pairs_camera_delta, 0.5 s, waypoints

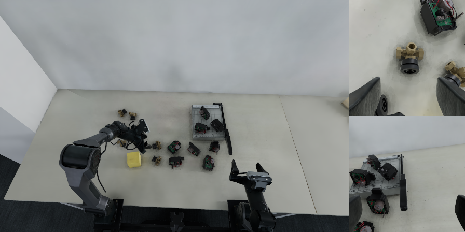R 304 207 802, 4 -65 76, 99 13 7, 99. L -140 134 974, 49 36 80, 41 71 -57, 59. Camera 937, 0 -54 -84

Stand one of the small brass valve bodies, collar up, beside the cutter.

L: position x=+5 y=-1 z=+0 rotation rx=-0.3 ry=+0.7 rz=+0.0 grip=+1
